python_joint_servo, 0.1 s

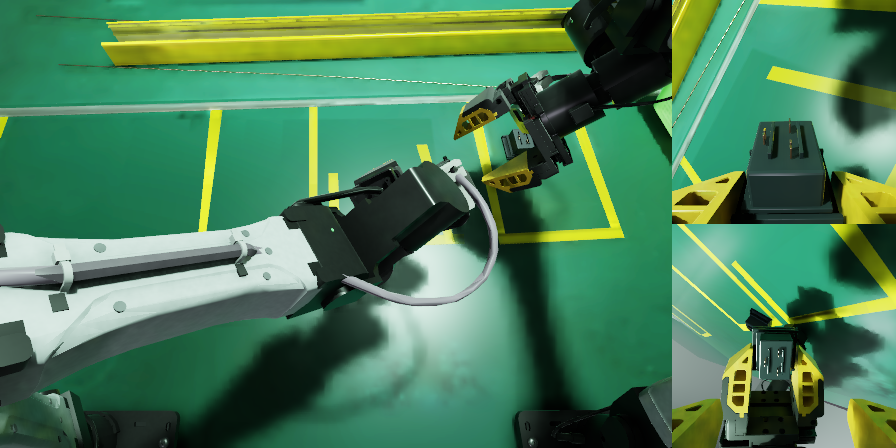R joints 4 110 87 -73 -46 37, 327 -162 141, -13 72 -68, -62 -60 -51, 62. L joints -61 108 65 -3 -27 17, 298 -72 91, 70 -32 -63, -70 -49 -52, 42. Camera 52 13 563, 39 0 -92, 0 -100 0
right.servo_j([0.070, 1.915, 1.511, -1.282, -0.811, 0.647])
right.gripper.move(0.062)
left.servo_j([-1.067, 1.884, 1.139, -0.054, -0.471, 0.295])
left.gripper.move(0.042)

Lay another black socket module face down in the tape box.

right.servo_j([0.109, 1.862, 1.455, -1.236, -0.855, 0.723])
left.servo_j([-1.093, 1.898, 1.132, -0.003, -0.528, 0.275])
left.gripper.move(0.000)
